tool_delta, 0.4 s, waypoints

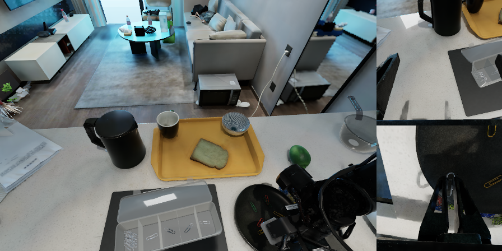R 278 518 82, 5 100 -7, -17 8 98, 7. L -285 288 -23, 7 26 96, 99 8 -9, 101. Camera 573, 0 74 68, 100 0 0

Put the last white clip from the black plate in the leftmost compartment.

R632534438490520514493 L497501501500500500500
